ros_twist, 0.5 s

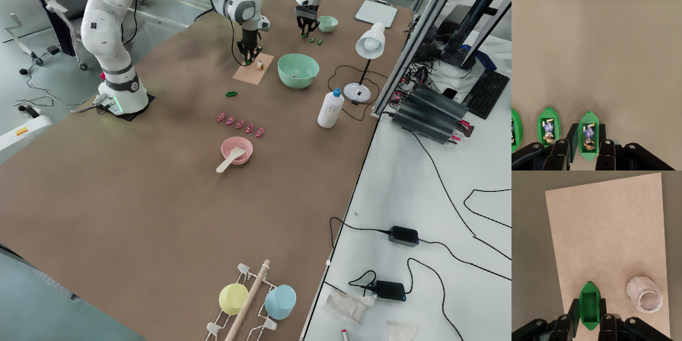R 300 5 33, 0 -1 -100, 100 2 0, 25. L 457 421 28, -2 1 -100, -100 -2 2, 25. Camera 861 -1142 883, -21 53 -82, 89 45 6

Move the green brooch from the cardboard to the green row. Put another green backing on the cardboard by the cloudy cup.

right_twist: {linear: {x: -0.001, y: -0.001, z: -0.001}, angular: {x: 0.00, y: 0.00, z: 0.00}}
right_gripper: {position: 0.000}
left_twist: {linear: {x: 0.000, y: 0.000, z: 0.000}, angular: {x: 0.00, y: 0.00, z: 0.00}}
left_gripper: {position: 0.000}
